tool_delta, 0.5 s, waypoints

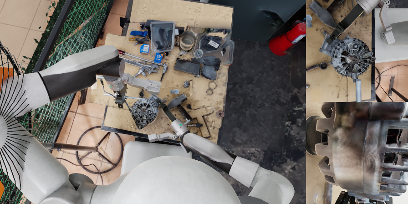R 30 1030 225, -55 30 78, -17 -95 25, 22. L -119 849 201, 6 98 -17, -17 -15 -97, 8. Camera 1103, 0 98 22, 100 0 0

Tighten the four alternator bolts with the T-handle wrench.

R501501500500501500478 L512515501511491500492
